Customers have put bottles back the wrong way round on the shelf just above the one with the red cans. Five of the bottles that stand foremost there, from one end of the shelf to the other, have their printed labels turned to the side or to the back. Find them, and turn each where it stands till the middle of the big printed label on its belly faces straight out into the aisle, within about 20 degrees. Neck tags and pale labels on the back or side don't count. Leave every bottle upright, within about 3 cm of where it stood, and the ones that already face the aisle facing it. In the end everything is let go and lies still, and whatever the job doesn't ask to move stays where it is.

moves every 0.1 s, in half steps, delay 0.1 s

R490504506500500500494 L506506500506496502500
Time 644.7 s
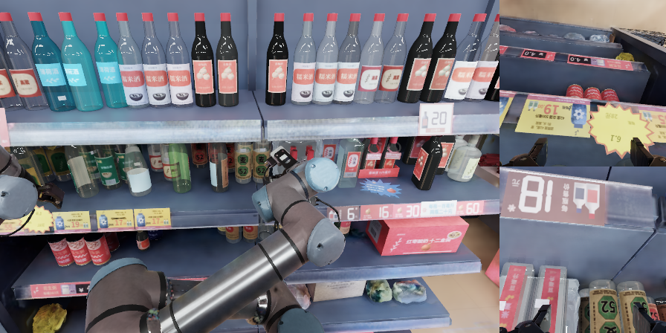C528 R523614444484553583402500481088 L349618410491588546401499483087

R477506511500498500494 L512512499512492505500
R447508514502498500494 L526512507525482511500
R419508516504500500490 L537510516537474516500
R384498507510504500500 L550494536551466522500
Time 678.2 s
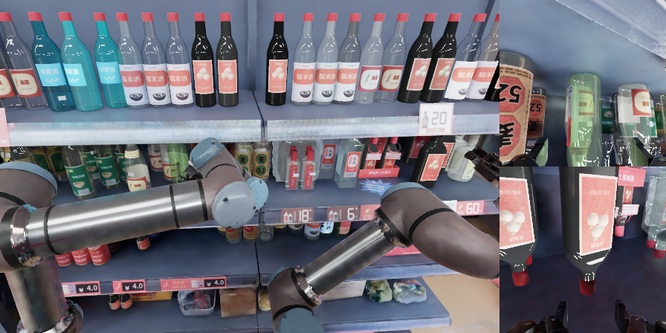C528 R672588446447463576418500443054 L453605439441525577421500439087

hold
hold
hold
hold
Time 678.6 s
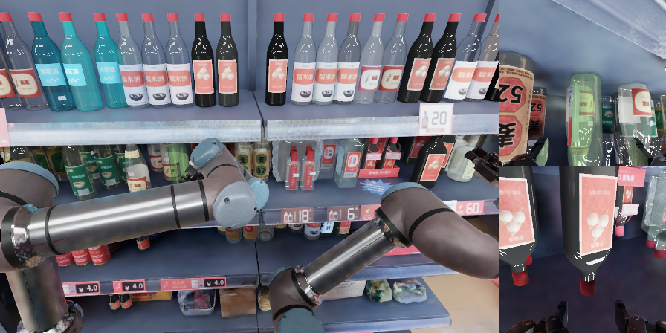C528 R672588446447463576418500443054 L453605439441525577421499439087

L483504519
L468508537498502498500
L443524569496506496500
L421536596492510494500
L411536612492512494500
L408532620494512496500
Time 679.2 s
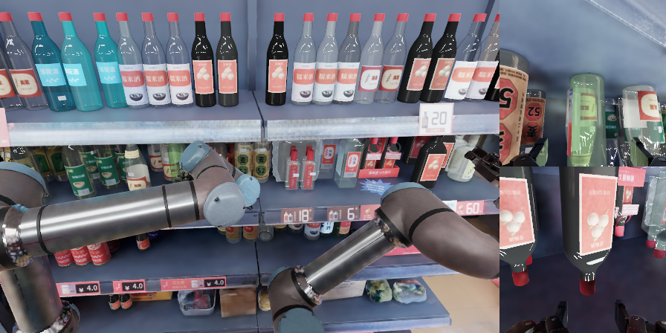C528 R672588446447463576418500443054 L447609448443528577419499441087

L417520606496510496500
L428510591498506498500
L445502567
L460500548
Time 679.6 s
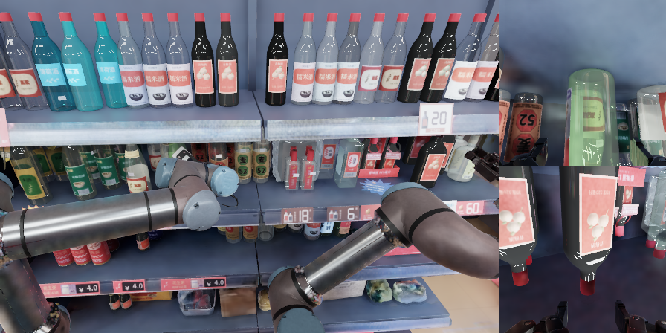C528 R672588446447463576418500443054 L439612459447531579417500444087

L473498531
L483498517
L490498510
L492498506
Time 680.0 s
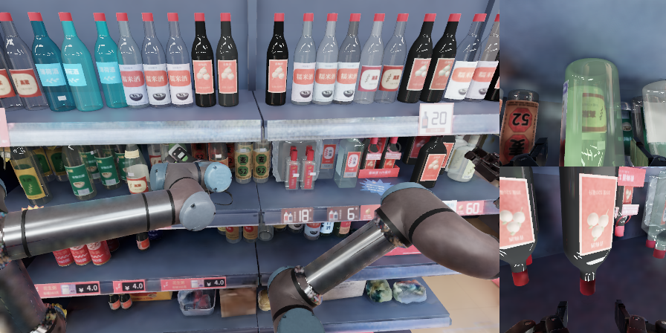C528 R672588446447463576418500443054 L435612464447531579417500445087

L494500504
L496500502
hold
hold
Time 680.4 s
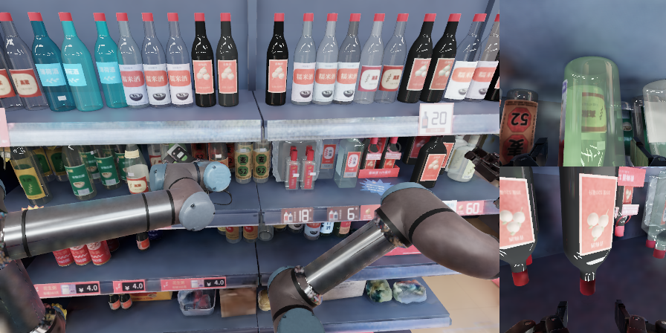C528 R672588446447463576418500443054 L435612464447531579417500445087

hold
hold
L500498500500502500460
L500498500500502500460
L500498500500508500460
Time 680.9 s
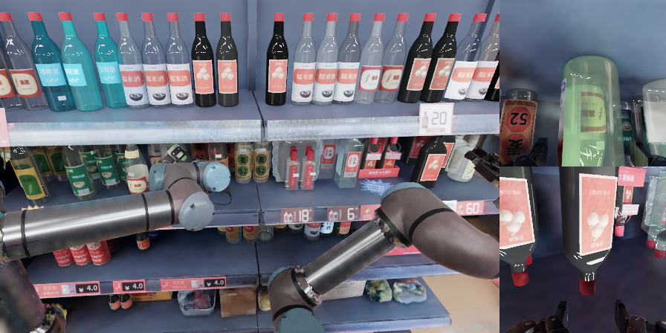C528 R672588446447463576418500443054 L434612464447530579417500445087

L500496500502510500490
L502494500502520500460
L502494498502528502460
L506494498502538502460
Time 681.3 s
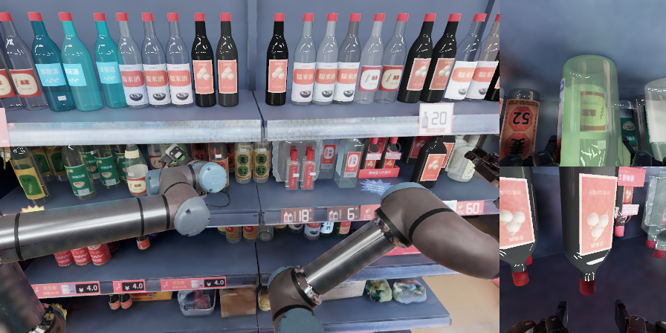C528 R672588446447463576418500443054 L434611464452530582414500450065

L508492496502544502460
L508492494502554502490
L510490492504562500490
L511490486504572500490
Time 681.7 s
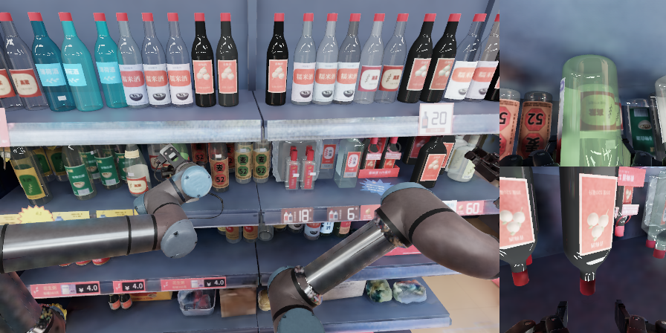C528 R672588446447463576418500443054 L436611464468530590406499467065

L513490483504582500490
L513492479504590500490
L515492475504596500490
L517492475502596500490
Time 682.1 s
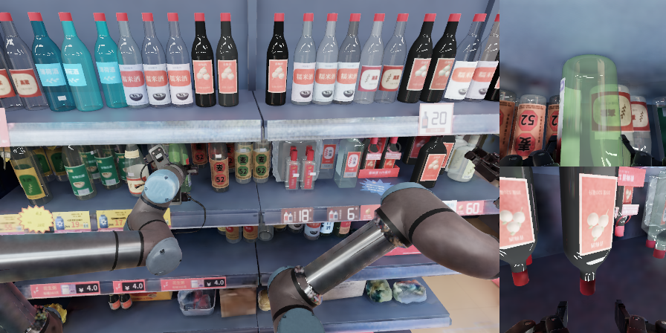C528 R672588446447463576418500443054 L437611462500531595400500500065

L517494475502596500490
L515496479502590500490
L513500483502582500490
L511500486502566500490
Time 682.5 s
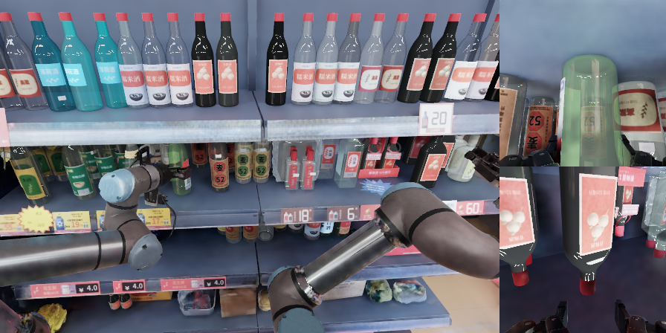C528 R672588446447463576418500443054 L438611460536531588407500538065

L508502490500550500490
L506504494500532500490
L504504498500520500490
L504504500500510500490
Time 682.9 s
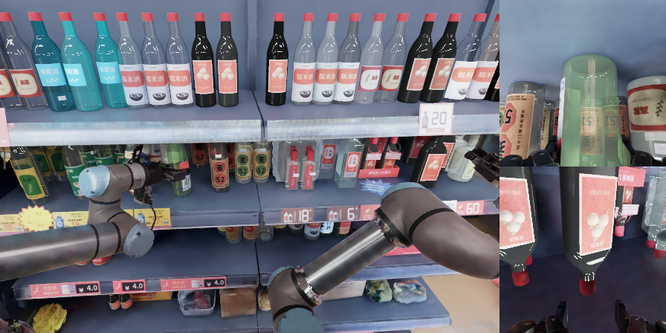C528 R672588446447463576418500443054 L439611459553530580417499555065

L502504502
L502504502
L502504502
L502504502
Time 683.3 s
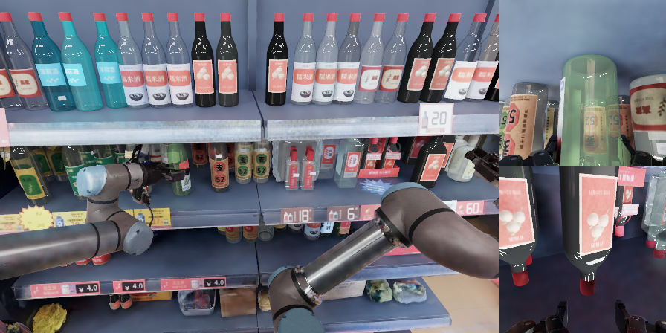C528 R672588446447463576418500443054 L439611459554530579418499557065

L502504502
L502504502498498502516
L502504502498498502516
L500504504498488502516
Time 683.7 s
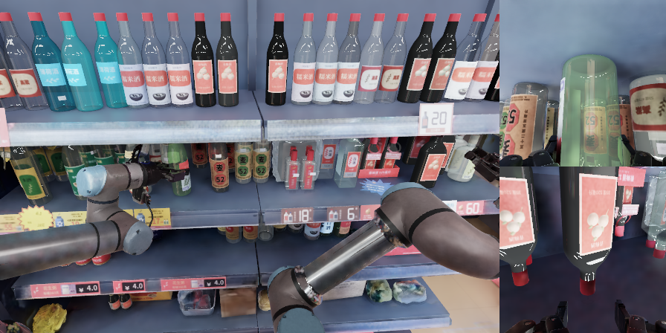C528 R672588446447463576418500443054 L439611459554530579418499557065

L500504502498480500516
L498504504498460500516
L494500502500444498500
L492498502500428498500
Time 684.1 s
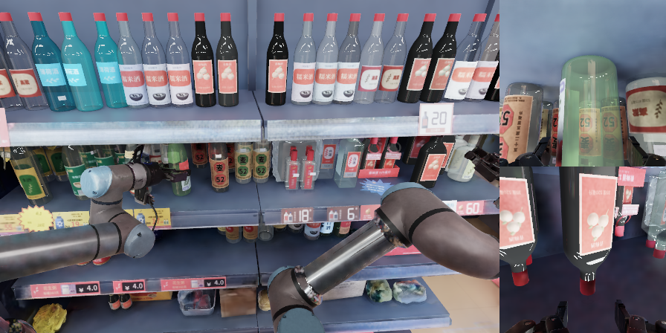C528 R672588446447463576418500443054 L439612460547531583413499550081

L488498499502416500500
L486496497502410500500
L486494497502406500500
L488492495504408500500
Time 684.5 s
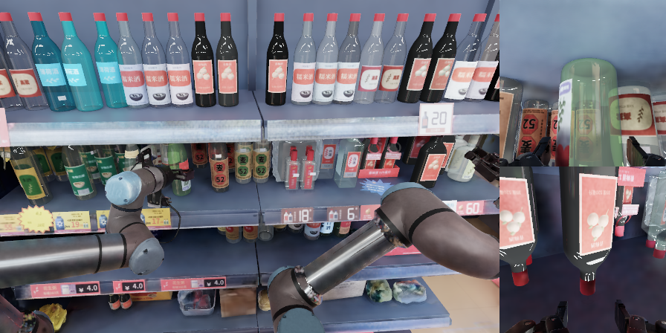C528 R672588446447463576418500443054 L437613460513532594401499513081

L490490494504410500500
L492488494506420500500
L494488494506428500500
L496488494506438500500
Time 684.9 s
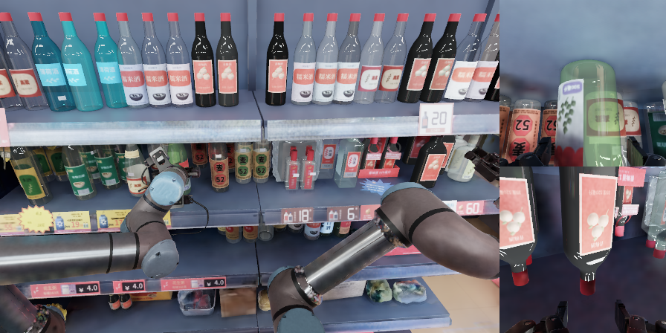C528 R672588446447463576418500443054 L436613460481533593402499480081

L496490496506444500500
L494492496504446500500
L494494494504446500500
L492494494502448500500
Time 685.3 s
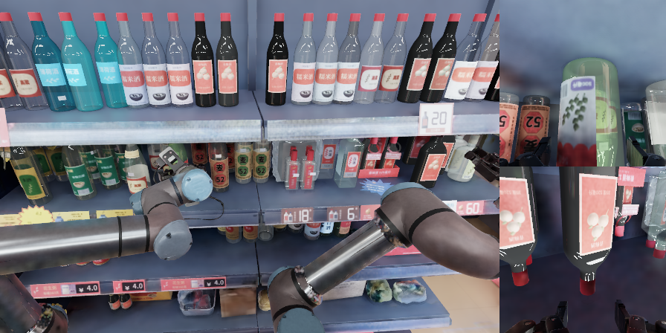C528 R672588446447463576418500443054 L435612460458531585410500456081

L490494494502448500500
L490496494502454500500
L490496494502460500500
L492496494502472500500
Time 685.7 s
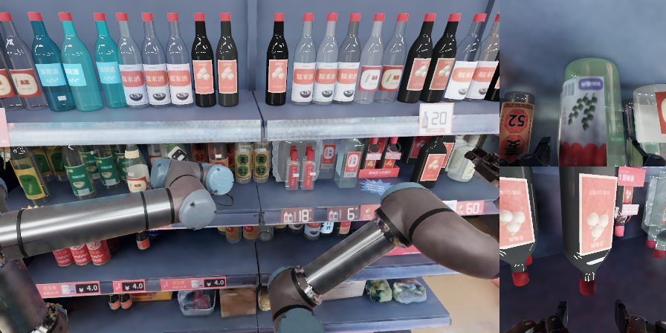C528 R672588446447463576418500443054 L435612459444531577419500441081

L494496496502484500500
L496498498500490500500
hold
hold
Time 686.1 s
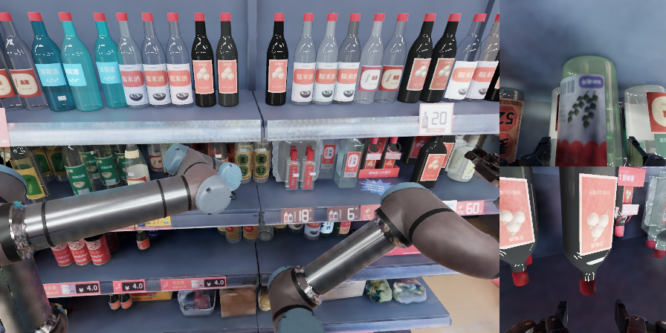C528 R672588446447463576418500443054 L434612459437530572425500434081

hold
hold
hold
hold
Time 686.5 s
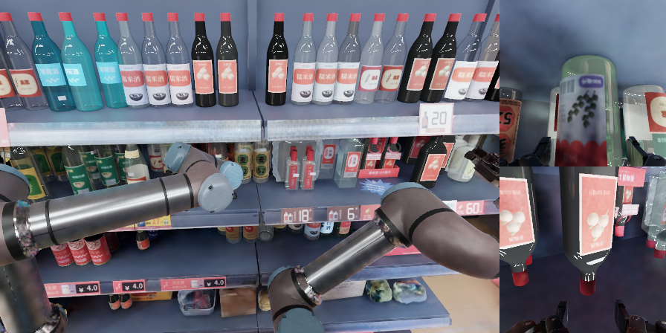C528 R672588446447463576418500443054 L434612459436530570426500433081

hold
L502500500500504500460
L500500500500504500460
L500498500502512502460
L500494500502518502490
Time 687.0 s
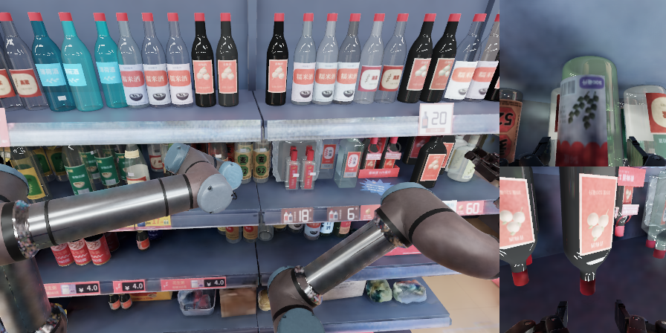C528 R672588446447463576418500443054 L434612459437531571425500434073

L502492502502528502460
L502490502502538500460
L504490506502544500460
L504492506502548500460
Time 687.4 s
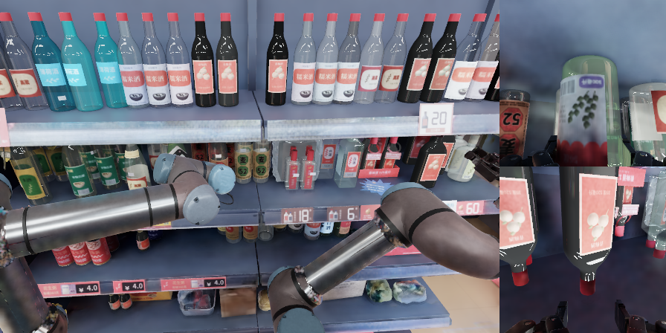C528 R672588446447463576418500443054 L435612459446530579417499444066

L504490508502550500490
L504490508502552502490
L506488510504558502490
L507488512504566502490
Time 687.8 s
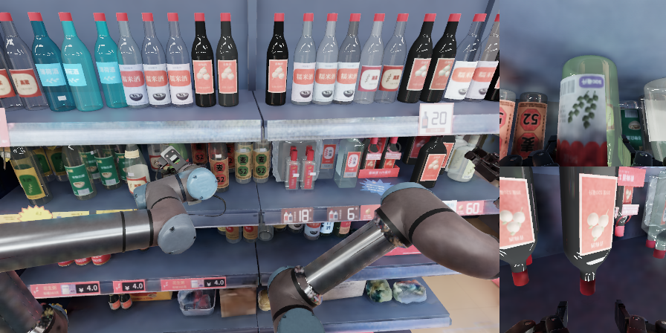C528 R672588446447463576418500443054 L436611460462530588408499461066

L509488516504580502490
L511488519504594502490
L513488519504606500490
L515488519504614500490
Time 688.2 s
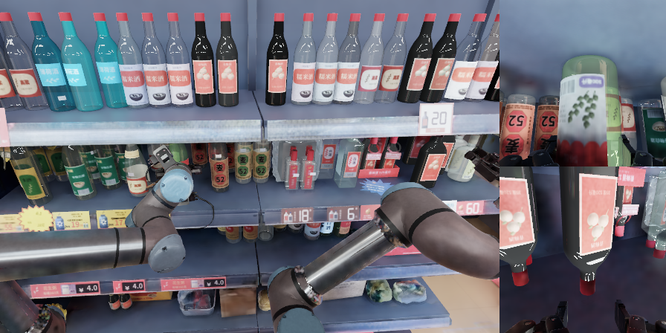C528 R672588446447463576418500443054 L436612462482532593402499481066

L517492515506612500490
L518494507506602502490
L500500500500500500490
L500500500500500500490
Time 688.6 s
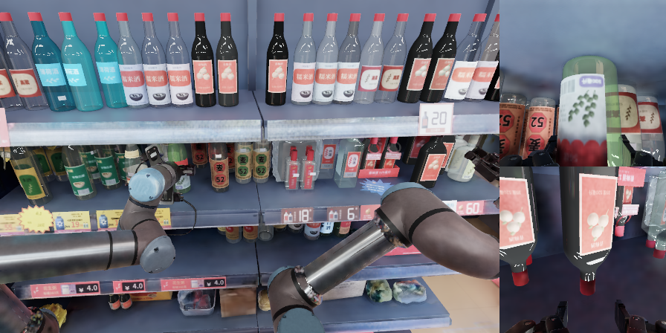C528 R672588446447463576418500443054 L436612463502533594400500503066

L500498498
hold
hold
hold
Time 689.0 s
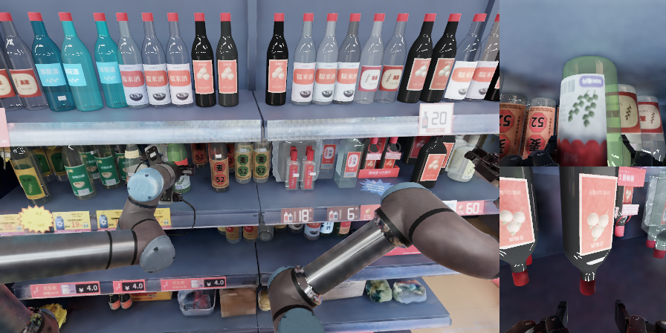C528 R672588446447463576418500443054 L436612463502532595400500502066

hold
hold
hold
hold
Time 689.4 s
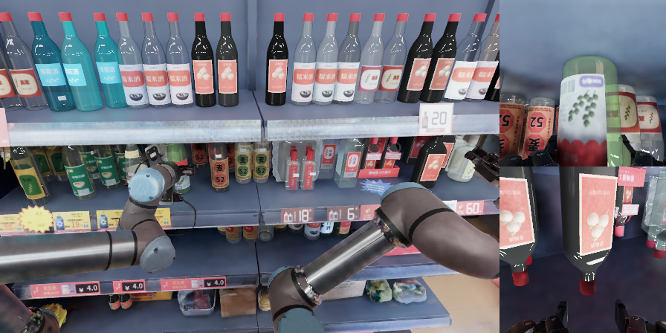C528 R672588446447463576418500443054 L436612463502532595400500502066

hold
hold
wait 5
L498498500500506500490
L500496500502512500490
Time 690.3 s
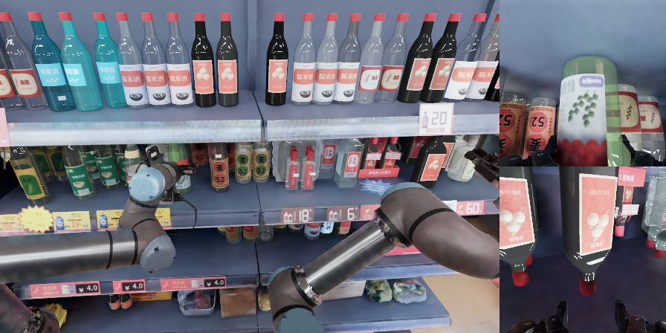C528 R672588446447463576418500443054 L436611463502533595400500502066

L502494500502526500490
L504492500502536500490
L508492502504546500490
L510494502504552500490
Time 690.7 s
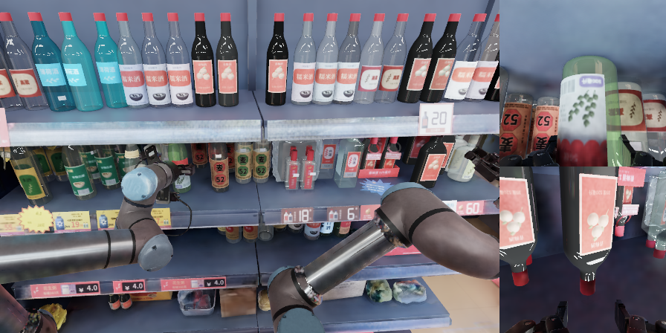C528 R672588446447463576418500443054 L437611464513532594401500513066

L510496502504552500490
L508500500502548500490
L506502500502540500490
L506506498500530500490
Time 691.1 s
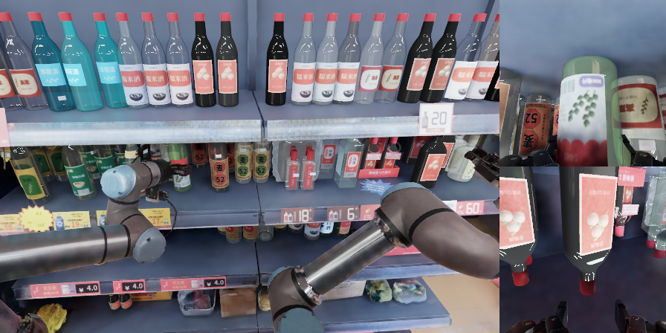C528 R672588446447463576418500443054 L438610464532531590406500534066

L504506498500520500490
L502504498500512500490
L500504498500506500490
hold
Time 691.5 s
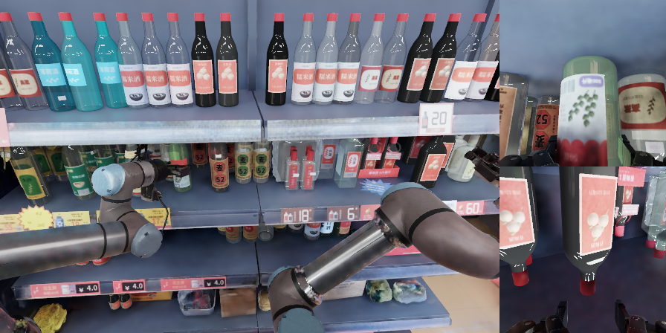C528 R672588446447463576418500443054 L439611464539531587409500541066

hold
hold
hold
hold
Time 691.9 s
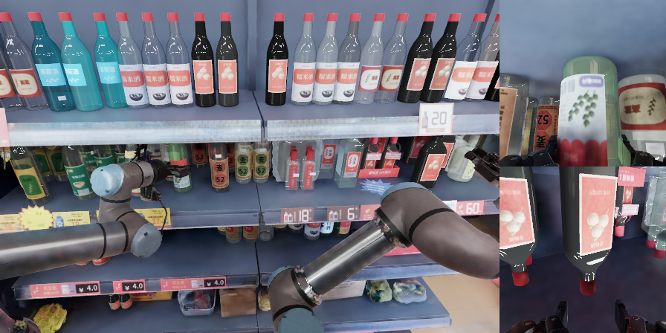C528 R672588446447463576418500443054 L438611464540531586409500542066

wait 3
L500498498500500500516
L500498496500500500516
L495496484500500500516
L489494473500500500516
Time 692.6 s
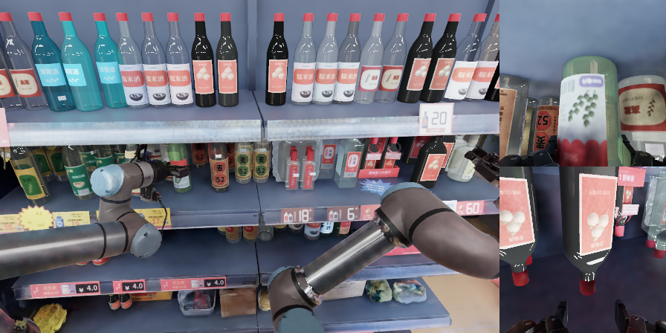C528 R672588446447463576418500443054 L438611464540531587409500542066

L473486435504496498516
L459484400506490498500
L452478374508484496500
L449476359510482496500
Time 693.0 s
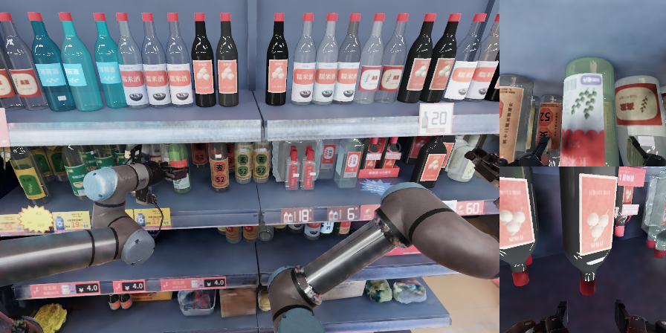C528 R672588446447463576418500443054 L435609455538528588408500539082

L458480378508484496500
L465486400506488498500
L477492433504492498500
L486498459
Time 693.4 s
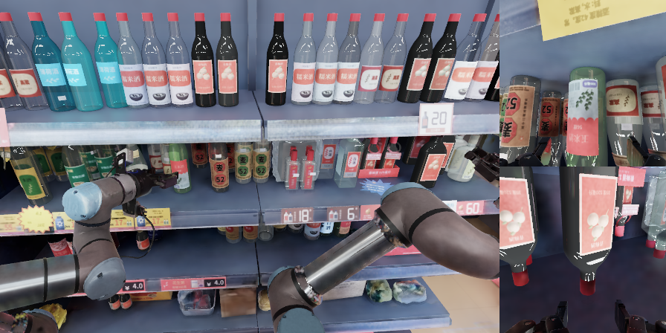C528 R672588446447463576418500443054 L430606441532525591406500533082

L493500480
L496502490
L498504496
L500504498
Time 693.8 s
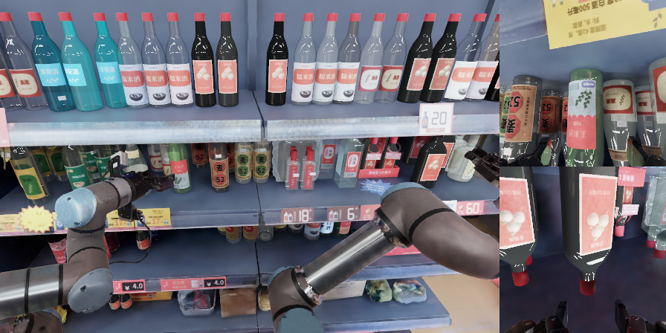C528 R672588446447463576418500443054 L429605438531524592405500532082

L500504500
hold
hold
hold
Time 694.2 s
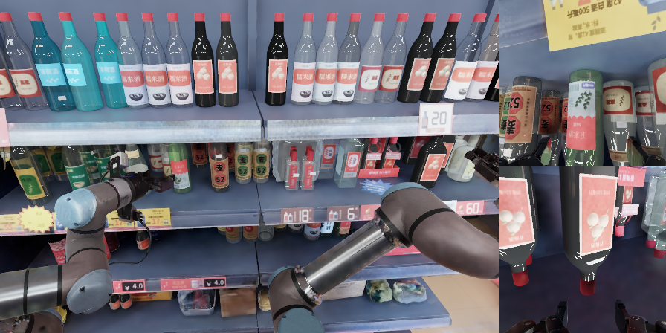C528 R672588446447463576418500443054 L429606438531524592405500532082

hold
hold
hold
hold
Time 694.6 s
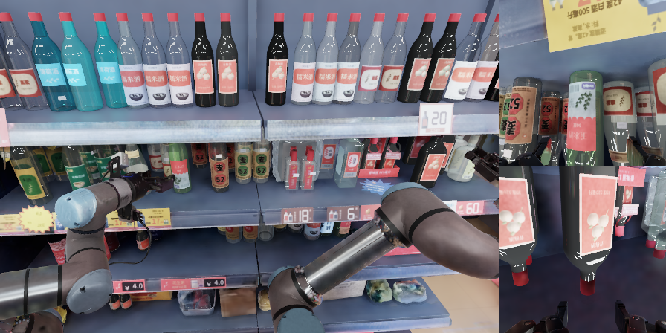C528 R672588446447463576418500443054 L429606438531524592405500532082

hold
hold
hold
hold
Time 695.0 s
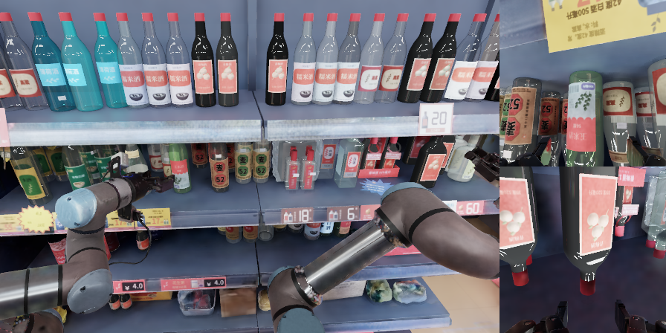C528 R672588446447463576418500443054 L429606438531524592405500532082

hold
hold
hold
hold
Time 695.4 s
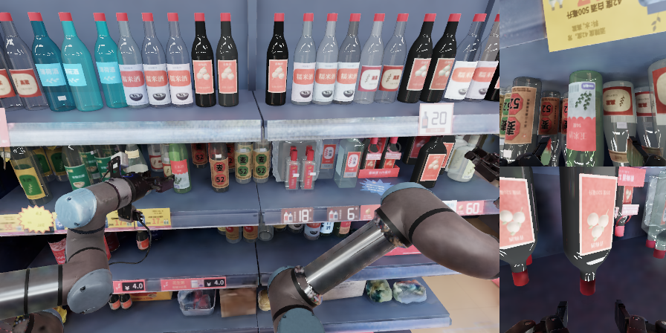C528 R672588446447463576418500443054 L429606438531524592405500532082

done
